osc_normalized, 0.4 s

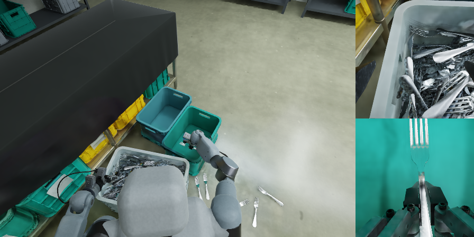R 666 -200 96, 32 8 -95, 82 -53 23, 8. L 413 337 361, 77 -20 -61, -26 -97 -1, 101. Camera -107 -56 1471, 62 -4 -79, -10 -99 -3

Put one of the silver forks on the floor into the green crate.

[0.016, 0.004, -0.068, -0.062, -0.002, -0.017, 1.00, 0.000, 0.000, 0.000, 0.000, 0.000, 0.000, -1.00]
